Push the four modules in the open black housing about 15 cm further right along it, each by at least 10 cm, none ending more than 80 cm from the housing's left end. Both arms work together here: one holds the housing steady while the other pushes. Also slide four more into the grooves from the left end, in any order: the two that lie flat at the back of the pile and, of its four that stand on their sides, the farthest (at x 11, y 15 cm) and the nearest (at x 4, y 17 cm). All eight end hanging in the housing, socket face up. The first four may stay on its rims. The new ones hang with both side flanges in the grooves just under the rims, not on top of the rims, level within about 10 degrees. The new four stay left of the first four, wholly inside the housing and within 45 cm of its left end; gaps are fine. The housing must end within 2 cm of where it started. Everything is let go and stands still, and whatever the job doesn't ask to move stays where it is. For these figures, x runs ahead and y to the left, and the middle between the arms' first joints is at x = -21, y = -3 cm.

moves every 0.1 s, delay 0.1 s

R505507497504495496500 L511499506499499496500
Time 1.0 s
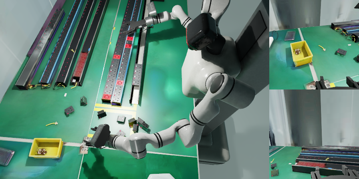C559 R485688472404525486486502599062e603681450 L445723316426560532539499592062e556679309

R511514495508490491500 L523498511498498491500
R511514495509489491500 L531501516498499489500
R510512496508490492500e507487530 L533501515497499488500e509502497
R508510496506492494500e507488525 L529501514498499489500e507500492
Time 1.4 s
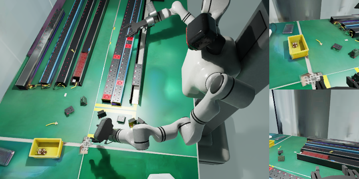C559 R489693469410537477474495596062e604679457 L455722322433569529536495593062e558680311

R509510500507493494500 L528499507496498490500
R509511498507491494500 L531499510496497489500
R508510496506491494500 L529499515497498490500
R508509496505491494500 L529499516497498489500e496496490
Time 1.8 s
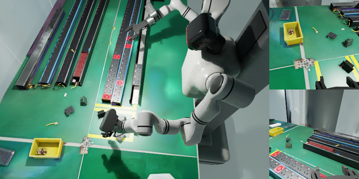C559 R492698468417547471462489592062e605674466 L467721327444580524531494595062e559680310

R509510496506490494500 L531498516497498488500e492494486
R508510496506491495500 L528496508496498490500
R508510495505490495500 L528497511496498490500
R509510495505489494500 L531497515497498489500e486494499
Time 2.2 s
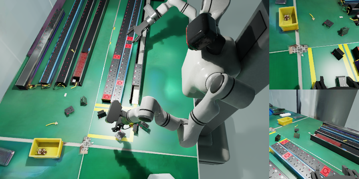C559 R496703467425556464449486585062e603671473 L480721333457589518526493596062e555679309

R508509496505490495500 L529497516497498490500e485493496
R508509496504490495500 L528496511496498491500
R508510496504490495500 L530496514496498490500
R507508496504490496500 L529497515496498490500
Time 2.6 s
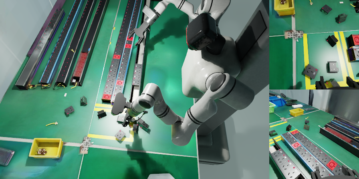C559 R500707465436564458436485575062e600667478 L493720339471595513521493598062e550676310

R508509496504489495500 L529497516496498490500e482491506
R509510496504489495500 L530497517496497489500e478485496
R508509496504490496500 L527496512496498490500
R508509496503489495500 L527495511495499491500
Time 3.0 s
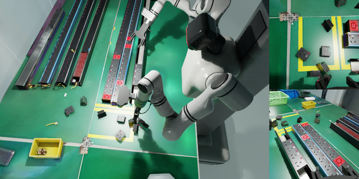C559 R504712463448571453424486563062e595663482 L506719346486599507514495599062e542672313

R508509496503488495500 L530496512495498490500
R507508496503489496500 L526496512496498491500
R509511495503487495500 L513497506497500495500
R511513494503485494500 L503498501e490488493
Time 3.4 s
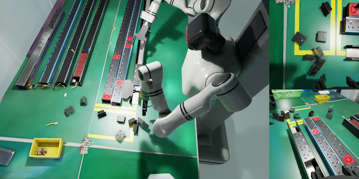C559 R508717461462576448413490549062e588660485 L517718351499600501510499599062e534665312

R506507497502491497500 Le492488488
R505506498502492497500 L498499498
R508509497502489496500 L498500499
R507508496501489497500 Le494490490
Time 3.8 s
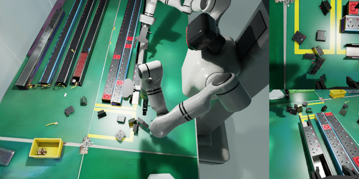C559 R511721460475580445406494534062e582658486 L517717351500600500511500599062e531661310

R503504498501494498500 Le492486487
R503503499501496498500 L498499498
R504505499501495498500
R505506499501494498500 Le493485488
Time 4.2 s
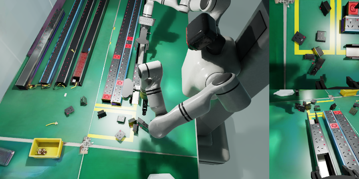C559 R513723459483581444403497525062e576656486 L517717351500600500511500599062e529659308

R504504498500494498500 Le491481486
R504504498500494498500 L498499498
R503504498501495498500
R501502499501497499500 L502501500
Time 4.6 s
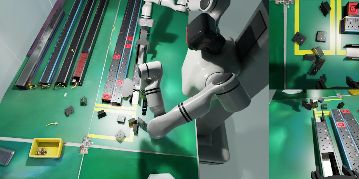C559 R515725458490582443401500516062e572655486 L517717351499600500511500599062e528655305

L502501500e495489492
Le496490493
hold
hold
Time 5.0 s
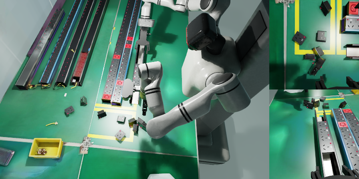C559 R515726458492582444401500515062e572655485 L517717351500600500511500599062e527653304

hold
R496504486500499507500 L497505513506500499460
R492507472501497513500 L492509526511500499460
R497507479500499508500 L494507518507499499460
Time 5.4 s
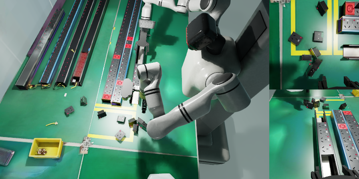C559 R514726454487582444401493512062e575657485 L516719355501600505512495599040e527654303

R500506493500500508500 L494507520508500499470
R501507500502500511500 L491510529512501499483
R503507501501501508500 L494508523509500499500
R501507501500501503500 L494508523509499499500
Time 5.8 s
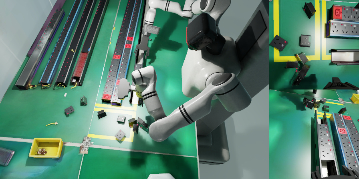C559 R514729451477580445403479510062e583663482 L513722364502598518512482598000e530657303

R498507500 L491511530512500499500
R499505500 L494509522509500499500
R499505500 L494508523509500498500
R499507500 L490510530512500498500
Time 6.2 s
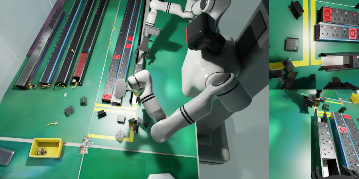C559 R514731451475580445403478511062e585664481 L510726374503595532512468594000e532660304

R499505499 L494507524509499499500
R497503499 L495508524509499499500
R496502500 L492511530512500499500
R497501500 L496508523509500498500
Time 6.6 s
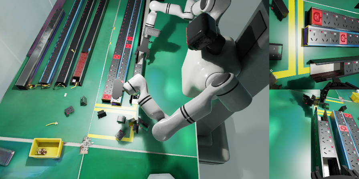C559 R513733451475580445403478511062e584665481 L506729384504589545512455588000e534664307

R495501500 L498508517506500498500
R493501500 L497511517505500499500
R494500500499501498500 L499514516503500500500
R496500500499501495500 L501515513
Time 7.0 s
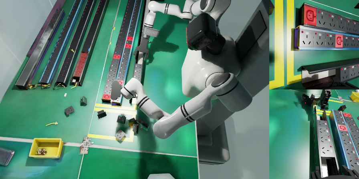C559 R512734451476580445403479511062e582664481 L504734391506585552511447584000e536666310

R496500500499500494500 L502514510
R496500500499500494500 L502511510
R496499500 L501506507
R496500500500500497500 L501504506
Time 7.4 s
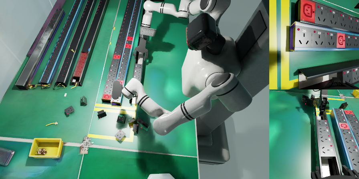C559 R512735451483581444401488512062e575662481 L505739395506585553511447584000e536668314

R496501500500501496500 L500505507
R496500500500500497500 L501504506e495496501
R497501501499500496500 L500502503e495495497
R497502501499501495500 L497499499
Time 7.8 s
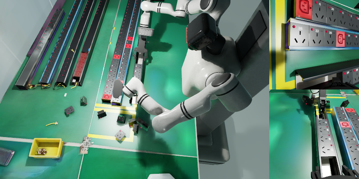C559 R512736451488582444401494512062e571661481 L506741398506585553512447584000e536668315

R497502500500500496500 L498500499
R498504499500500497500
R499504500
R501503500
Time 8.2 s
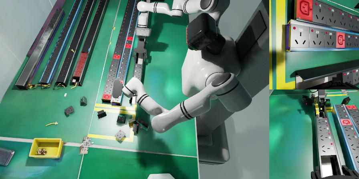C559 R512737451493582443401500513062e566659480 L505741397506585553512447584000e535667314

R501502500500500500460
R500501500500500500460 Le496496497
R500501500500500500460 Le497496497
R500501500500500500460 L498499499
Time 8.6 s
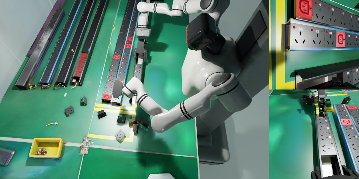C559 R512738451493582443401500512061e566659479 L505741397506585553512447584000e535666314

R500501500500500500460
hold
hold
hold
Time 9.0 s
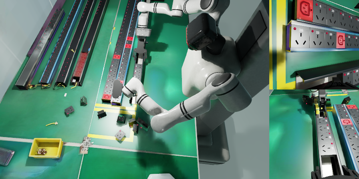C559 R512738451493582443401500512061e565659479 L505741397506585553512447584000e534666314

hold
hold
L501500505
L501499510
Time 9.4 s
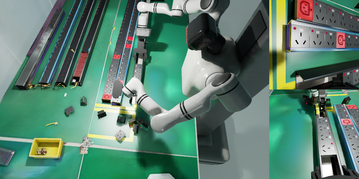C559 R512738451493582443401500512061e565659479 L505741397506585553511447584000e534666314

L502499516
L503500518
L504500524
L504499529
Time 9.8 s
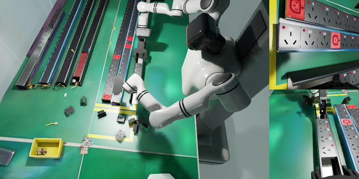C559 R512738451493582443401500512061e565659479 L506740403506585553511447584000e533665319

L506498532e492492523
L506498532e492490523
L504497532
L505498532
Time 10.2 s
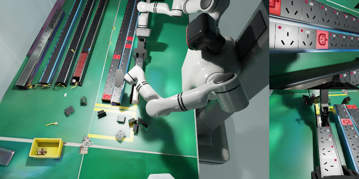C559 R512738451493582443401500512061e565659479 L507740415506585553511447584000e531663328

L506498533
L507497533
L508497532
L507498531e499485530
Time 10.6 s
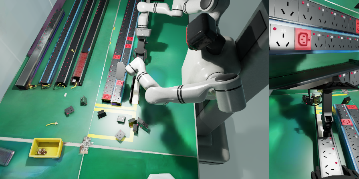C559 R512738451493582443401500512061e565659479 L508740427505585553511447584000e530659339

L505499520e498487519
L503497517
L503499516
L505498515
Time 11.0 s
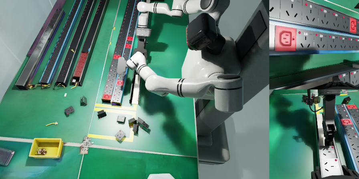C559 R512738451493582443401500512061e565659479 L509739435505585553511447584000e530655347

L503499501
L501499492
L498500489
L497497488e489495484
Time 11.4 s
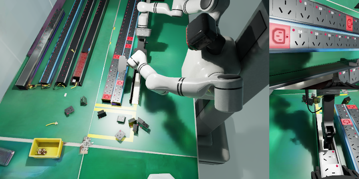C559 R512738451493582443401500512061e565659479 L511738436506584553512446584000e530655347

L497493485e486493480
L494492491
L495498495
hold
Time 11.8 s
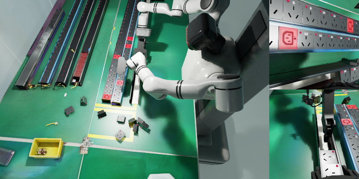C559 R512738451493582443401500512061e565659479 L510736433506584553512446584000e527653342

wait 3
L499488490
L498475480
L490480468496497500531
L489491462492495499531
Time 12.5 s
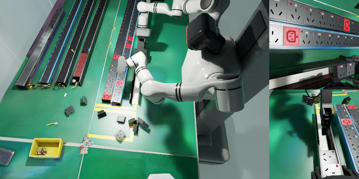C559 R512738451493582443401500512061e565659479 L510730427507585553510447584004e524651336

L491494463491496498524
L493496478495498499506
L494499478495497499500
L496502470492495498500
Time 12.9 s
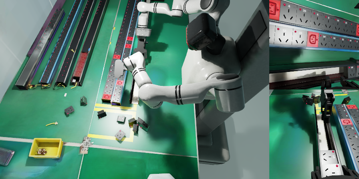C559 R512738451493582443401500512061e565659479 L507728415506590544505456589031e521648330

L493504463489494498500
L494502476493497499500
L495501477494497499500
L495503469491495498500
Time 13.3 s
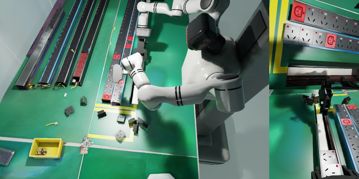C559 R512738451493582443401500512061e565659479 L506729403506594534498466594031e520645327

L493505464489494498500
L495503477493496499500
L496502477494496500500
L495503469491495500500
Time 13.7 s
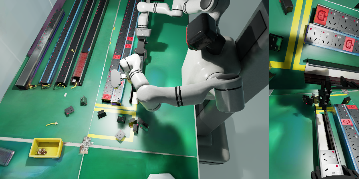C559 R512738451493582443401500512061e565659479 L504731391506597522491478597031e519643325

L492505463489494499500
L494503477493496500500
L496502477494496500500
L495503469492495500500
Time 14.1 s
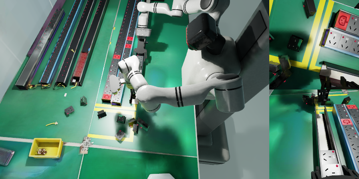C559 R512738451493582443401500512061e565659479 L502733379506599511483490598031e518641323

L493504463489494500500
L495503477493496500500e501504499
L494503478494496501500e502505498
L496506469491494500500
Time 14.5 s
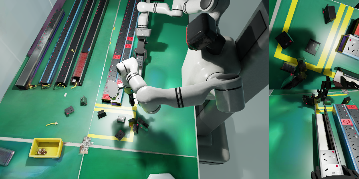C559 R512738451493582443401500512061e565659479 L500734367506600500477502597031e518641322

L495505465490494500500
L495503477493496501500
L496503481494497501500
L497504481495497501500
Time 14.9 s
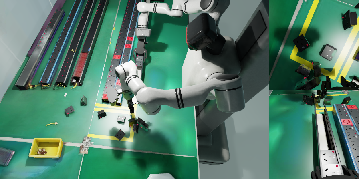C559 R512738451493582443401500512061e565659479 L498736356506599488470513594031e518642321

L497504483495497501500
L497503486496497501500
L498502490497498500500
L499502491497499500500
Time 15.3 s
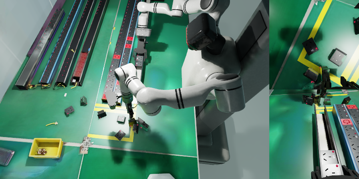C559 R512738451493582443401500512061e565659479 L497737349505598482466518592031e518642321

L499502493497499500500
L499502494
L499502494498499501500
L499502493
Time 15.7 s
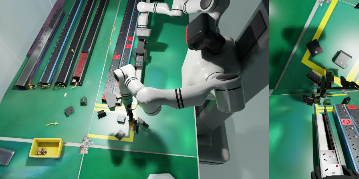C559 R512738451493582443401500512061e565659479 L497738346505598479464522591031e518642321

L499501496499499500500
L499500498
hold
hold
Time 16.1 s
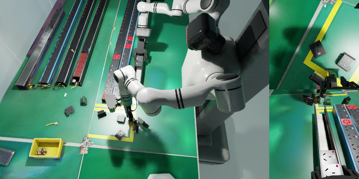C559 R512738451493582443401500512061e565659479 L496738344505597477463523590031e518642321

hold
L500506499
L500510497500499499500
L500509497
L500508499
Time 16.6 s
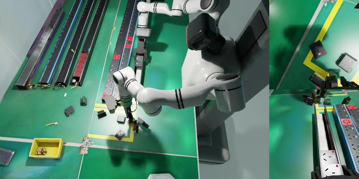C559 R512738451493582443401500512061e565659479 L496740343506597477462523590031e519643321

L500508498
L501507498
L500507498
L500508498
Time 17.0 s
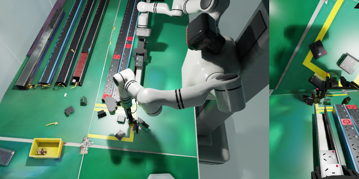C559 R512738451493582443401500512061e565659479 L496743343506597478462523590031e519645321

L500508498
L501505499500500500469
L500502500500500500469
L500500500500500500480
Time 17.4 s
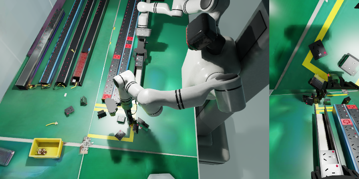C559 R512738451493582443401500512061e565659479 L497745342507597478462523590021e520646322

L500500500500500500480
L500500500501500500480
hold
hold
hold
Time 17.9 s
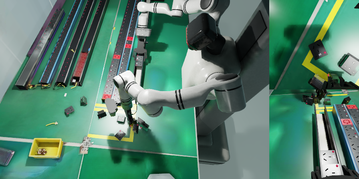C559 R512738451493582443401500512061e565659479 L497745342507597478462523590021e520646321

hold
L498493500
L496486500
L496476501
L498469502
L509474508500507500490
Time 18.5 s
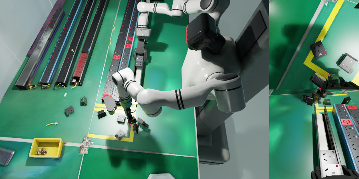C559 R512738451493582443401500512061e565659479 L496738343507597479462522590020e519643320

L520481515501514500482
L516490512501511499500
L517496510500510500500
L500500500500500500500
